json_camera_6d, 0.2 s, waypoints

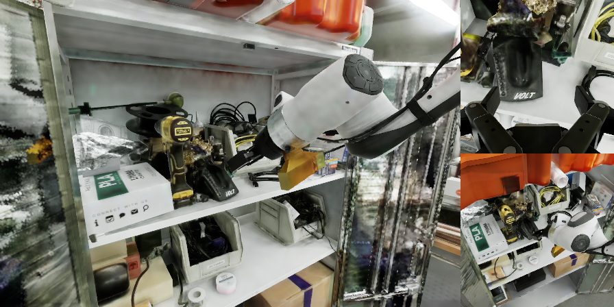R 32 28 583, -46 41 79, 75 -30 59, 88. Camera 572, 0 -98 -21
{"arm": {"position": [0.032, 0.028, 0.583], "rotation": [-0.474, -0.864, 0.171, 0.754, -0.298, 0.586], "gripper": 0.088}}

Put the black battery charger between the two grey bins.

{"arm": {"position": [0.012, 0.040, 0.591], "rotation": [-0.475, -0.863, 0.171, 0.754, -0.299, 0.585], "gripper": 0.088}}
